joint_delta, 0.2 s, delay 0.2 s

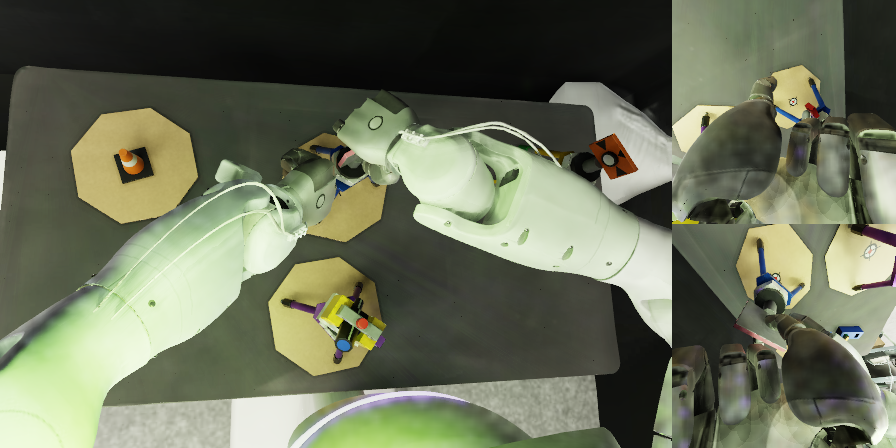R joints 99 -26 -8 89 -93 38 -22, 526 -20 223, 16 -18 -97, -94 -34 -9, 11, tips -47 -81 195, -45 -99 194, -29 -73 101, -9 -77 96, 11 -85 87. L joints 123 -29 -54 97 -130 -9 0, 502 78 157, 57 11 -82, 27 -96 5, 66, tips -54 59 199, -53 137 198, -23 80 98, -2 81 92, 15 86 84. Camera 324 163 857, 14 -20 -97, -11 -98 19

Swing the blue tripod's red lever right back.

R499500498499503505504490t500500500 L508521477478509465501503t500501500i500499500r500500500
